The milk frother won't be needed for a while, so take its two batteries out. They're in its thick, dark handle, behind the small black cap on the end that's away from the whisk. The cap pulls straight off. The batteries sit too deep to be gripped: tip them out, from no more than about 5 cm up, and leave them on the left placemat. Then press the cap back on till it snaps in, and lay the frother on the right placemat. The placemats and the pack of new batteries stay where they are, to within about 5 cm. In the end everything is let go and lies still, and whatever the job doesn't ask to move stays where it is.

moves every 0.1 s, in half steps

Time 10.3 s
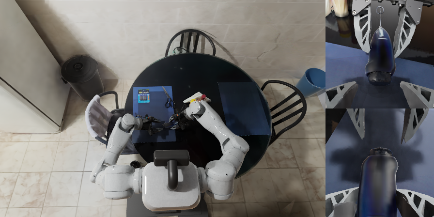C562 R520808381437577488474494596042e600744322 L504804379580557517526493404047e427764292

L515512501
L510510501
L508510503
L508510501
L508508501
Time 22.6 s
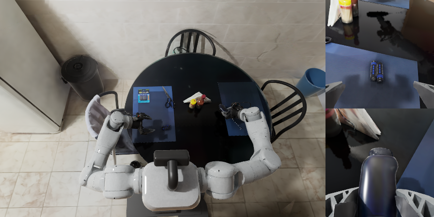C562 R618803408466576555584499554042e625727301 L490790375581557517526492404078e416757288

R549504529500526500490
R557510532499530502490
R550508527500524500490e484524518 Le491494501
R544510525500522500490e481522519 Le491494501
R540514524499522502490
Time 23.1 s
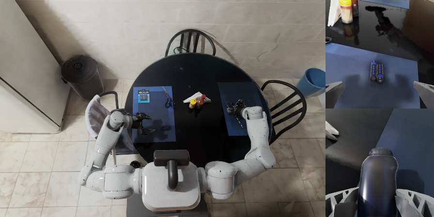C562 R630806415478576561594499534042e621731305 L490790375580557517526492404078e416757288

R539514521499520502490
R532506519500516500490
R522504511500510500490
R514508509500506500490
R514512509500506500490
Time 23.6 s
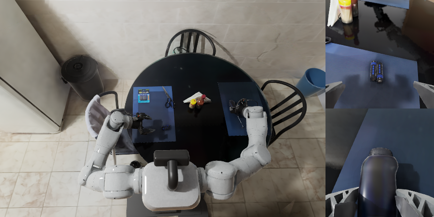C562 R636809418484576563597500524042e618733309 L490790375581557517526492404078e416757288

R510512508
R509508505500504500490
R507506504
R507508504500504500490
R507508504
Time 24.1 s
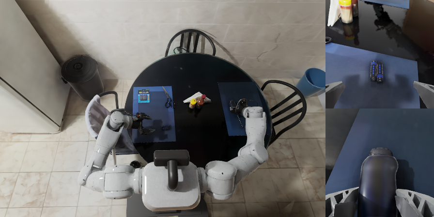C562 R638811419486576563598501521042e616734311 L490790375581557517526492404078e416757288

R507508504499504497490
R507504504
R504502501
hold
hold
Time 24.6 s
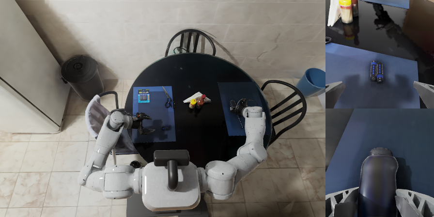C562 R639812420488577563598500519042e615735313 L490790375581557517526492404078e416757288

hold
R502504501
R500508500
R500510500
R500510500
R500510500
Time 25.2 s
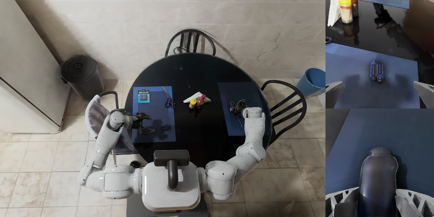C562 R639814420488577563598500519042e614735314 L490790375581557517526492404078e416757288

R497508501
R498512499
R500500500
R500500500500500500490
hold
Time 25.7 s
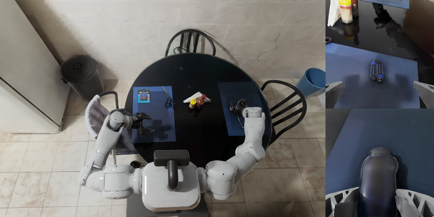C562 R639814420488576564598500520042e614735314 L490790375581557517526492404078e416757288

hold
R501502498500500500521
R501502498500500500521
R501502498500500500519
hold
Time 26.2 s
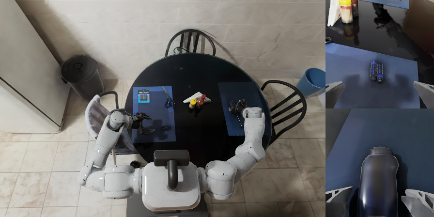C562 R639814420487576564598500520062e614735314 L490790375581557517526492404078e416757288

hold
hold
hold
R504478489500500500517
R506454475500500500517
R513430456501500498510
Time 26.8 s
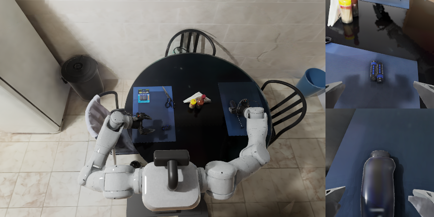C562 R640808417487576564598500519078e619733308 L490790375581557517526492404078e416757288

R511418447
R510426451
R508442458
R502472475
R501494490
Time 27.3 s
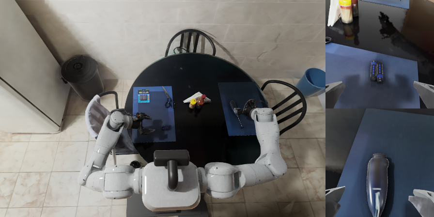C562 R642793408488576564598499519078e628723294 L490790375581557517526492404078e416757288

R499504497
hold
hold
hold
hold
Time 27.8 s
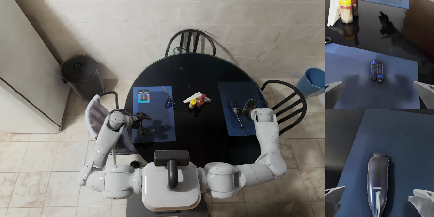C562 R642793408488576564598499519078e628723294 L490790375581557517526492404078e416757288

hold
hold
hold
hold
hold
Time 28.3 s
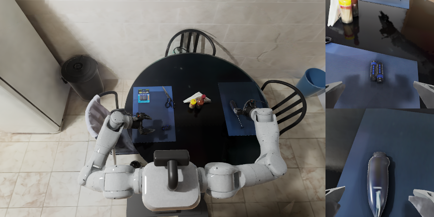C562 R642794408488576564598499519078e628723294 L490790375581557517526492404078e416757288

hold
hold
hold
